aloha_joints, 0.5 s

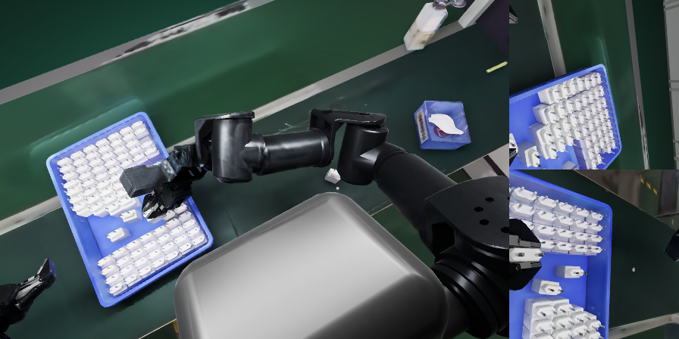R joints -44 -15 65 -107 -20 53 39, 342 172 178, -9 74 -66, 99 13 0, 14. L joints 28 25 43 -139 13 64 -49, 345 433 220, 76 -23 -61, -28 -96 1, 107. Camera 129 8 841, 28 -14 -95, -46 -89 0
[0.481, 0.430, 0.751, -2.422, 0.218, 1.125, -0.850, 1.00, -0.762, -0.268, 1.141, -1.863, -0.353, 0.926, 0.684, 0.13]

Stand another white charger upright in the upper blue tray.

[0.481, 0.430, 0.751, -2.422, 0.218, 1.125, -0.850, 1.00, -0.778, -0.018, 1.147, -1.630, -0.319, 0.949, 0.603, 0.00]
